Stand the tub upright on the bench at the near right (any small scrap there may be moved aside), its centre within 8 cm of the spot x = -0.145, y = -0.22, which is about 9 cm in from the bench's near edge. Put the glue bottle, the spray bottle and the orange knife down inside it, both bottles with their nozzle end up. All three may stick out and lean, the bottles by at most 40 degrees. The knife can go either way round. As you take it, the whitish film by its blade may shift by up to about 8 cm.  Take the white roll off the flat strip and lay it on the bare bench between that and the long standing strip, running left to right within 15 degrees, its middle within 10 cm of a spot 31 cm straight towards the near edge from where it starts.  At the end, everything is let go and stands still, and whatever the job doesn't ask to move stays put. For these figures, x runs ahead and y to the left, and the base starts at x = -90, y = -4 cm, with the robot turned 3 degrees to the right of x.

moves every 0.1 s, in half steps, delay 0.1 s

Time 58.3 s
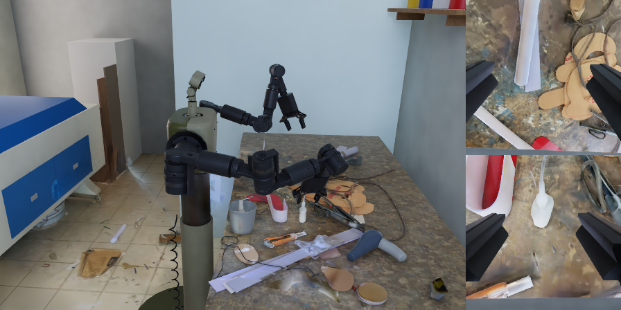C521 R576702634495585553599499511064e523643552 L586666775539592497572468438079e541651756 E500526

hold
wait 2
R497504510500500500495
R495510522500500500495
R496512526500500500490
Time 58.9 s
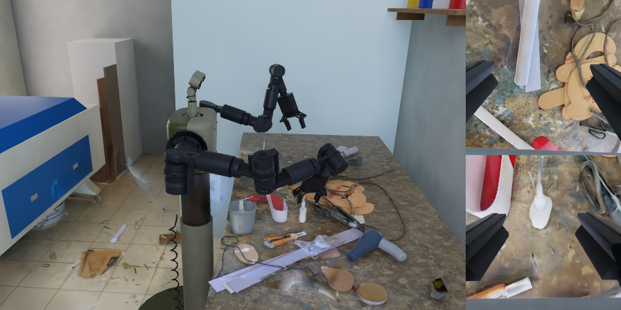C521 R576702637495585553599499511059e524643553 L586666775539592497572468438079e541651756 E500526

R496510526500500500490
R498510524500500500490
R498512524500500500490
R496514526500500500493
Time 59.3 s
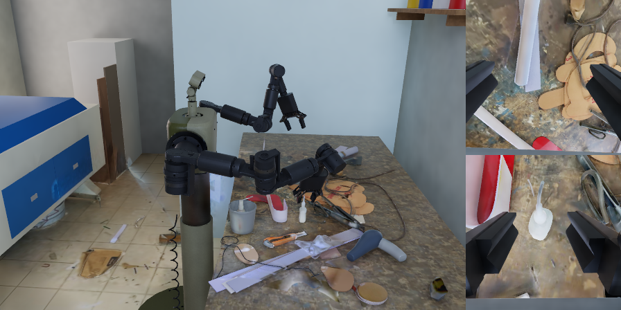C521 R576704642495584553599499510045e525644555 L586666775539592497572468438079e541651756 E500526

R497508516500500500495
R499504510
R499506510
R498504506500500500495
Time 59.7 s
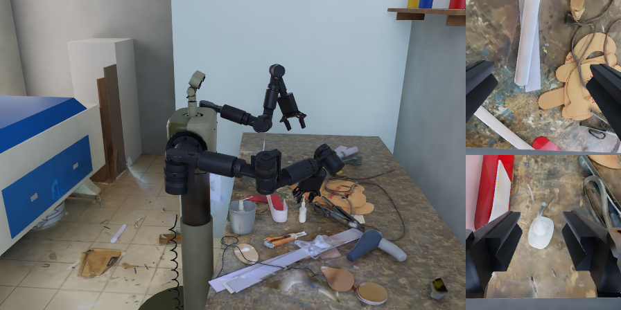C521 R575706645495584553599499510040e525645557 L586666775539592497572468438079e541651756 E500526

R500500500500500500495
R500500500498500500490
R500500500500500500490
R500500500500500500490
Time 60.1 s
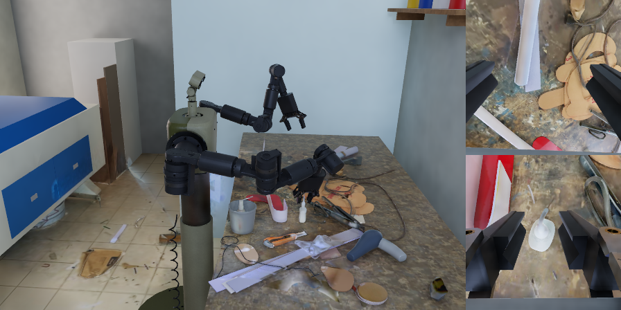C521 R575706645495585553599499511026e525645557 L586666775539592497572468438079e541651756 E500526

R500500500500500500490
R500500500500498500490
R500502500500500500490
R500502500500500500493
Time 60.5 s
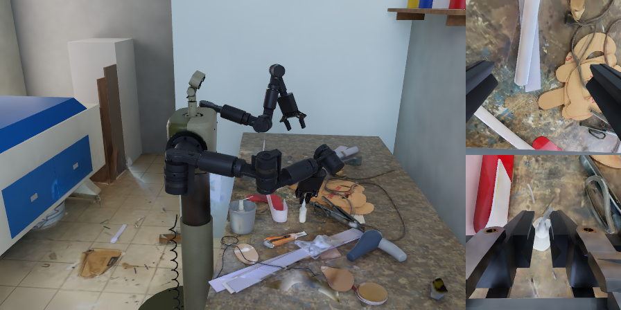C521 R575706645495585553599499511014e525645557 L586666775539592497572468438079e541651756 E500526

R500500500500500500495
R500500500500500500494
R500500500500500500505
hold
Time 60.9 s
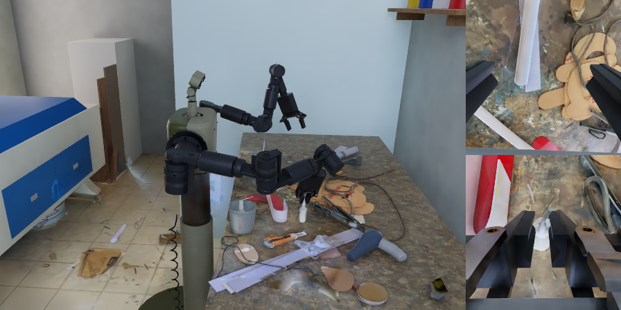C521 R575706645495585553599499511013e525645557 L586666775539592497572468438079e541651756 E500526

R500488500
R500476500
R500470500
R500472500
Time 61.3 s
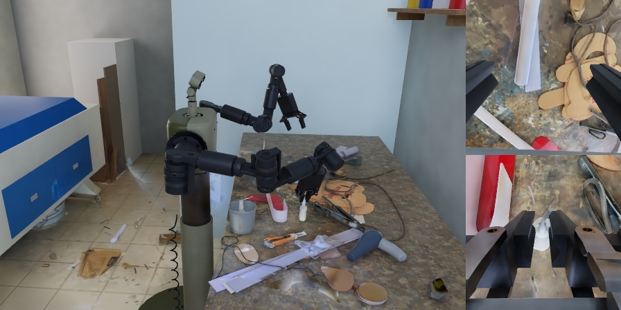C521 R575703645495585553599499511013e526643558 L586666775539592497572468438079e541651756 E500526

R500472500
R500472502
R500474502
R500476500
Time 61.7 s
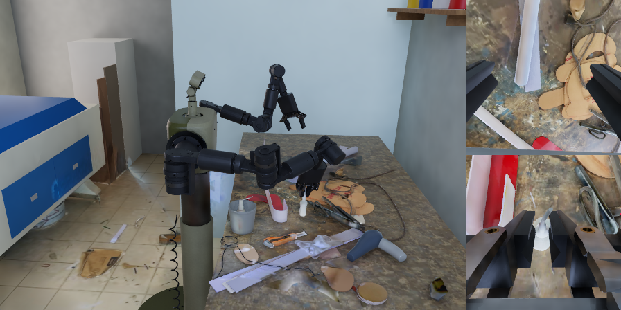C521 R575697645495585553599499511013e526640559 L586666775539592497572468438079e541651756 E500526

R500474500
R500472502
R498472502
R498470500
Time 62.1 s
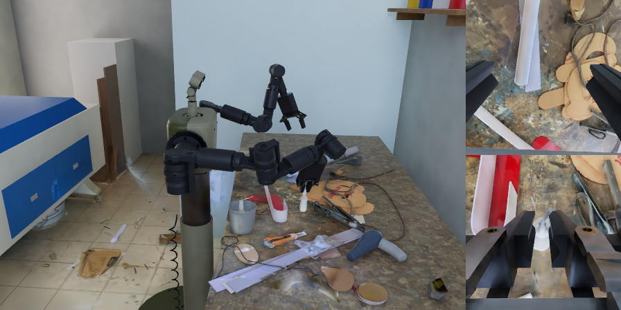C521 R575691645495585553599499511013e526637560 L586666775539592497572468438079e541651756 E500526

R500470500
R500476502
R500488502
hold
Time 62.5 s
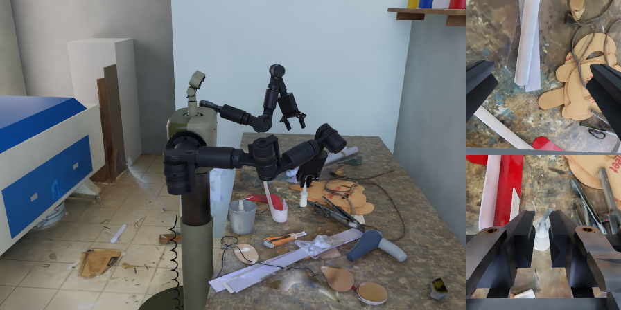C521 R575687645495585553599499511013e526634560 L586666775539592497572468438079e541651756 E500526

hold
hold
R480490501500490500500e500496498
R426464503502466498500e495482492
R362434497504436494500e489468483
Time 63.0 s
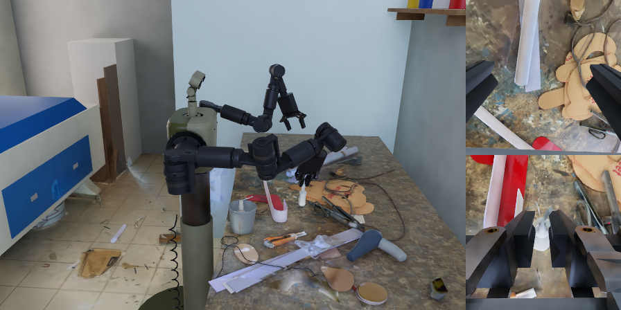C521 R568683646489585552597498523013e525632560 L586666775539592497572468438079e541651756 E500526

R314416474504414494500e484458477
R290416441502400494500e480452475
R290424411500396496500e478450473
R319438393498406498500e478456475
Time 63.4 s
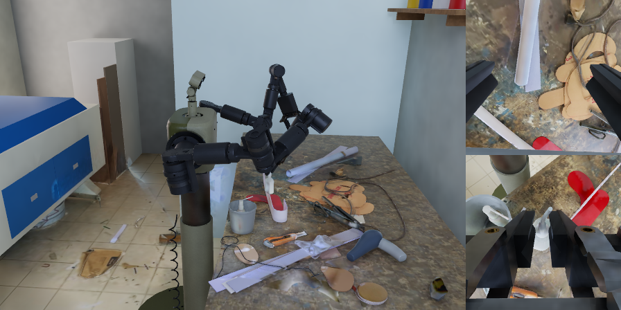C521 R524666635460585534556493582013e522624556 L586666775539592497572468438079e541651756 E500526

R365454398498426500500e480466477
R422472433498454500500e487480485
R472490476500484500500e496492494
R496498496
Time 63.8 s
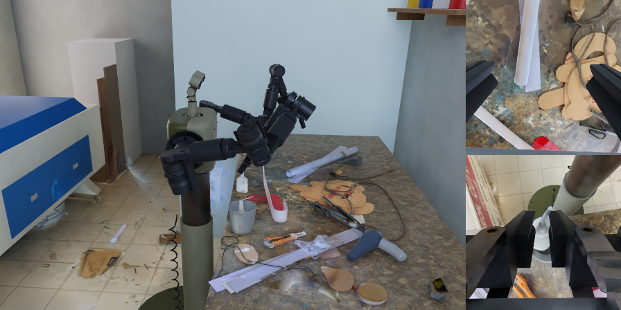C521 R506660620451585517523494597013e519618553 L586666775539592497572468438079e541651756 E500526

hold
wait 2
R500512500
R500524500
R500528500
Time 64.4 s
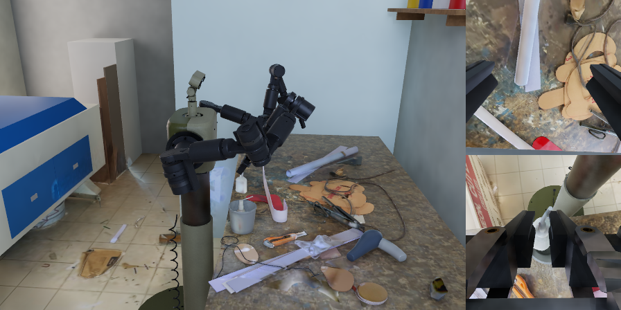C521 R505662620451585517523494597013e519619552 L586666775539592497572468438079e541651756 E500526

R500528500
R500528500
R500528500
R502528500
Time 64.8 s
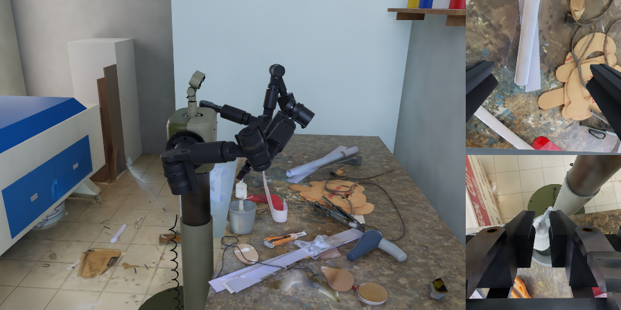C521 R505668620451585517523494597013e519622550 L586666775539592497572468438079e541651756 E500526

R500518500
R500520500
R500526500
R500528500
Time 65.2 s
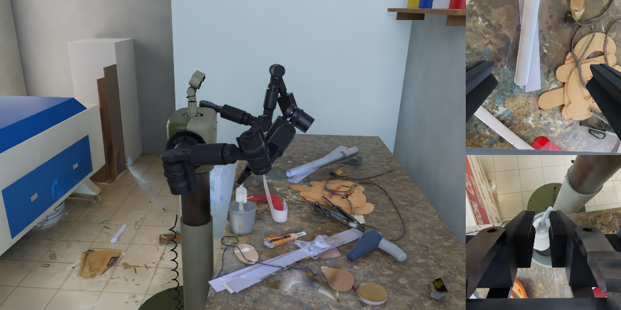C521 R506673620451585517523494597013e519625549 L586666775539592497572468438079e541651756 E500526

R502528500
R502528500
R500526500
R500526500
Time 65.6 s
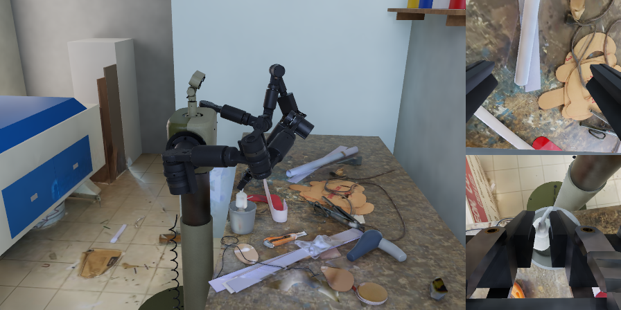C521 R506679620451585517523494597013e520628548 L586666775539592497572468438079e541651756 E500526

R500520500
R500520500
R500526502
R500528500
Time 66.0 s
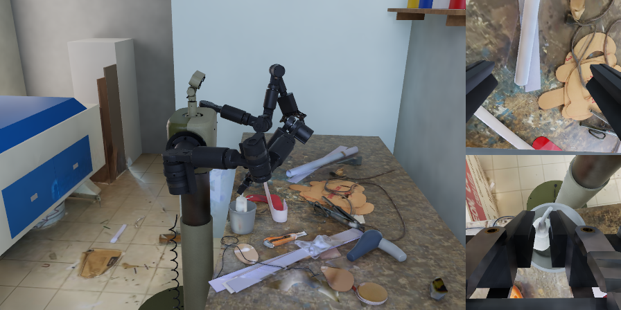C521 R506684621451585517523494597013e520631547 L586666775539592497572468438079e541651756 E500526

R500528500
R500528500
R500528500
R500528500
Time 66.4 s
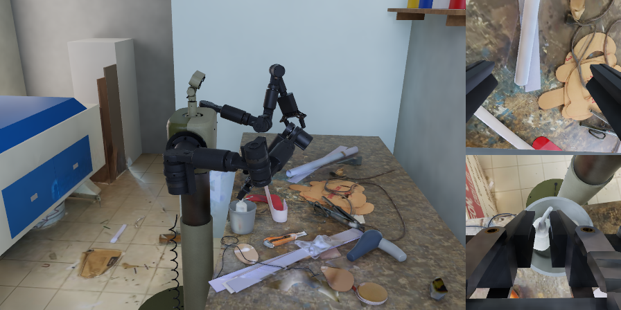C521 R506689621451585517523494597013e520634546 L586666775539592497572468438079e541651756 E500526

R500520500
R500520500
R502524500
R500528500
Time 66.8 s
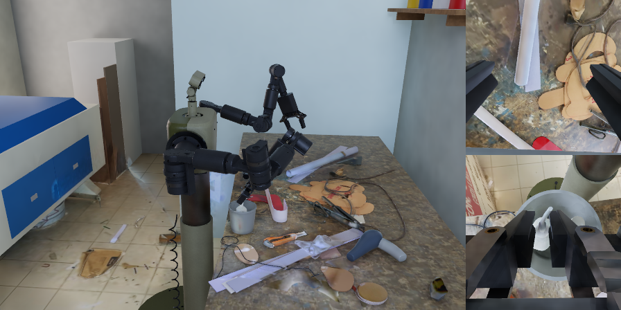C521 R506694621451585517523494597013e520637545 L586666775539592497572468438079e541651756 E500526

R500528502
R500528500
R500528500
R500528500
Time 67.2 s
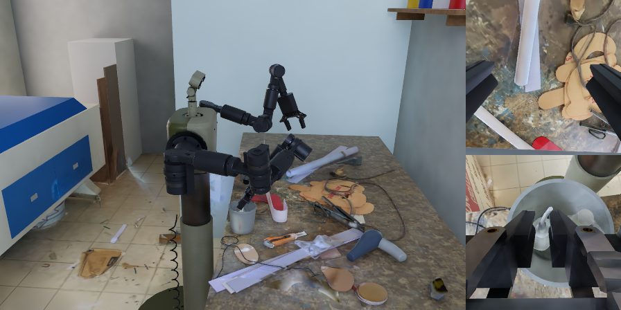C521 R506700621451585517523494597013e520639545 L586666775539592497572468438079e541651756 E500526

R500518500
R500514500
R500514500
R500508500500500500518
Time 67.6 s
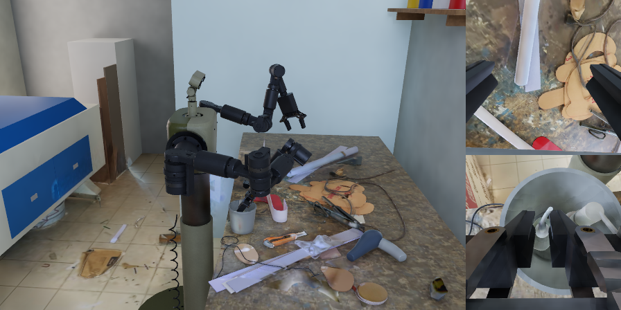C521 R506704621451585517523494597013e520641544 L586666775539592497572468438079e541651756 E500526

R500502500500500500518
R500500500500500500514
hold
hold
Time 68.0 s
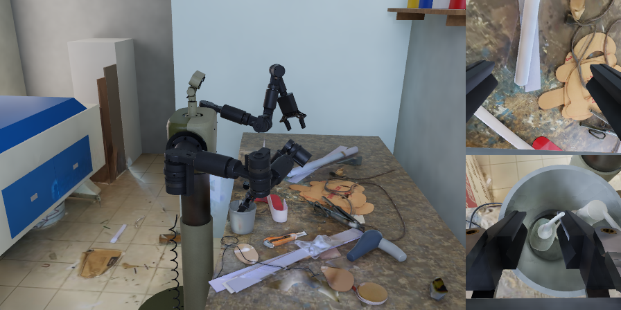C521 R506704621451585517523494597029e520642544 L586666775539592497572468438079e541651756 E500526

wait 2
R504488498
R510478497
R510474497
R510474497
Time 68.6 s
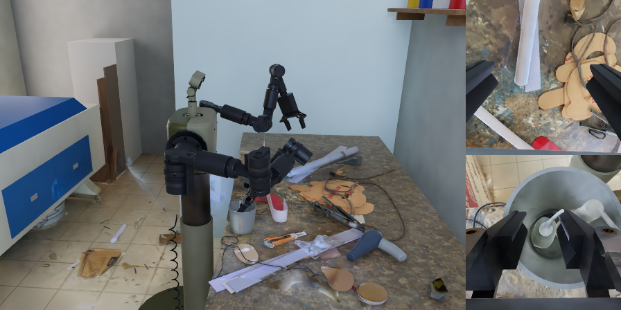C521 R507701620451585517523494597029e520640544 L586666775539592497572468438079e541651756 E500526

R510474497
R510474497
R510474497
R508476497
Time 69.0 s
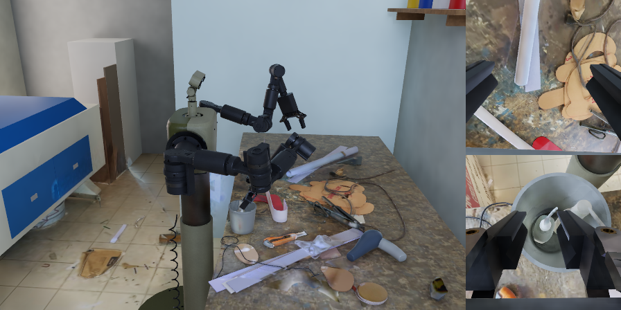C521 R509696619451585517524494597029e520637545 L586666775539592497572468438079e541651756 E500526

R508476497500500500535
R508474497500500500535
R508472497500500500525
R508472497500500500506
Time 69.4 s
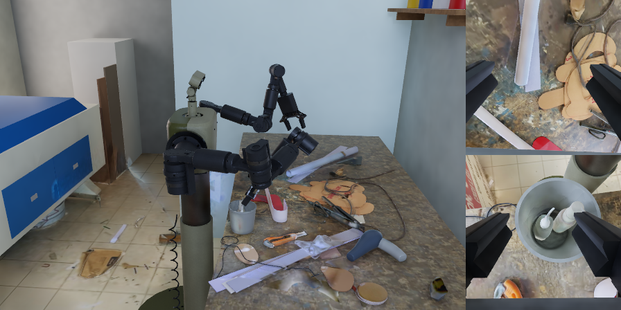C521 R511690619451585517524494597064e520635546 L586666775539592497572468438079e541651756 E500526

R506476498
R502488500
R500496500
hold
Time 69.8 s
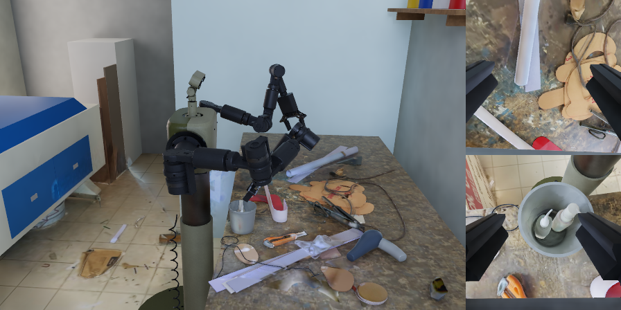C521 R512687618451585517524494597064e520633547 L586666775539592497572468438079e541651756 E500526

hold
R504504500500500498500e500496500
R516516499499498488500e494486494
R532534496501496478500e487472485
R546546491500492468500e478460477
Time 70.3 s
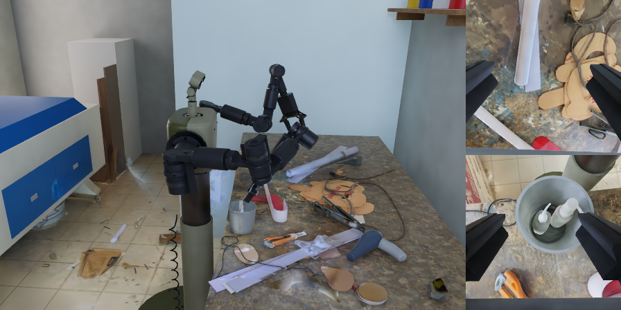C521 R515691619457589517521492598064e518629545 L586666775539592497572468438079e541651756 E500526

R559554482499488460500e472452472
R570556473499484454500e464446468
R576552463499480452500e456444465
R575544457499474450500e450442463
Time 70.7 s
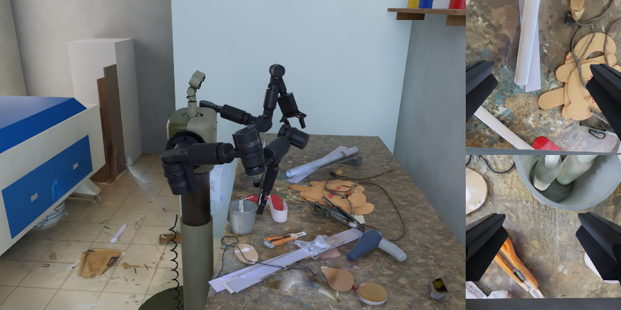C521 R529703614487598513504487599064e511619539 L586666775539592497572468438079e541651756 E500526

R571534457499470452500e446444463
R561526454497466454500e442448466
R549518457497466458500e440452468
R534510466498468464500e442460472
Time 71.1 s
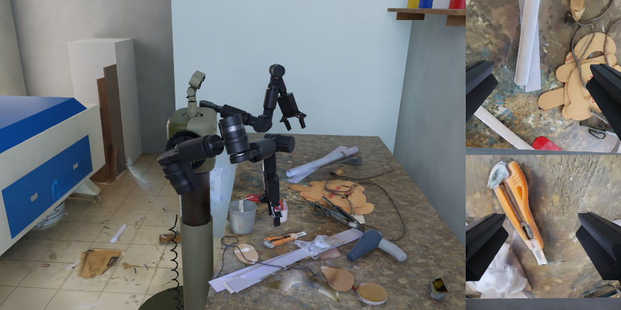C521 R542709604518598513475492596064e500608532 L586666775539592497572468438079e541651756 E500526

R522506473498470470500e446468475
R513504481498474476500e455476481
R505500488499482484500e465482486
R502498494499488492500e479490491
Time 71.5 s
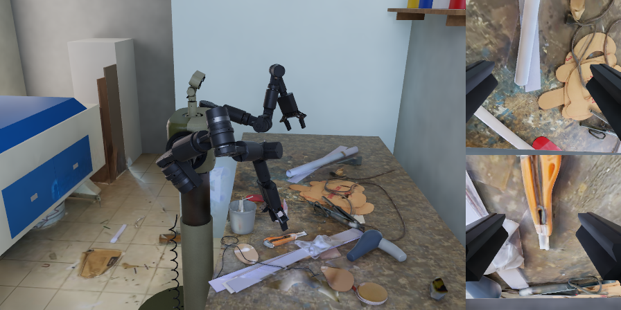C521 R545710600532593516456499590064e491603528 L586666775539592497572468438079e541651756 E500526

Re490496495
hold
hold
hold
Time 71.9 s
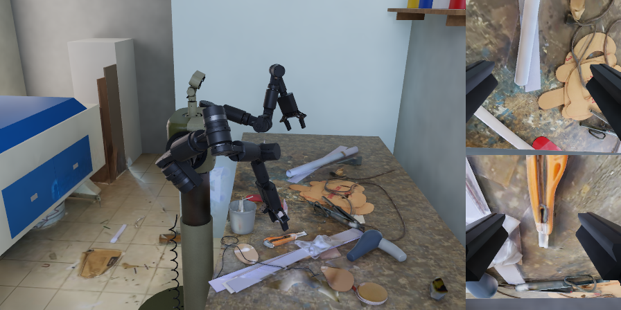C521 R545710600533593517454500589064e489602527 L586666775539592497572468438079e541651756 E500526

hold
R500512502
R502524504
R502528504
R502528504
R504528504
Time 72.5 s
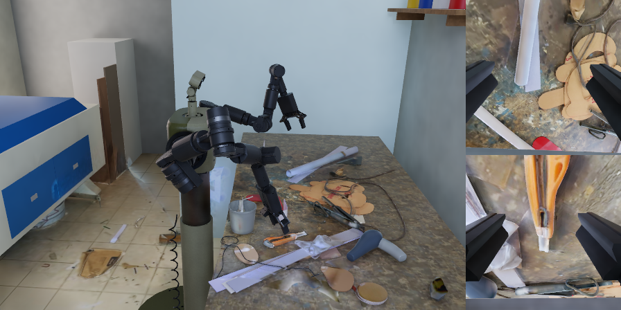C521 R546715600533593517455500589064e492603528 L586666775539592497572468438079e541651756 E500526

R502520502
R500520502e509494511
R502524502e513494513
R502528502
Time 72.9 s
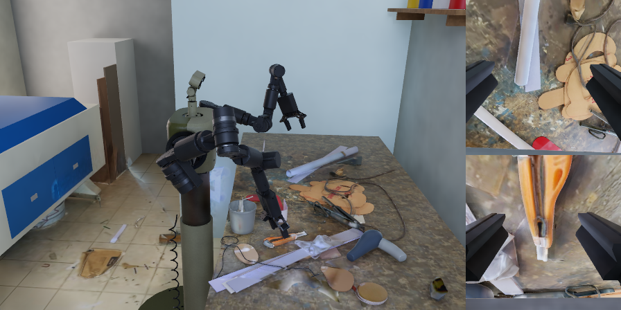C521 R546720601533593517454500589064e495604530 L586666775539592497572468438079e541651756 E500526

R502528500
R502528500
R502516500
R500510502
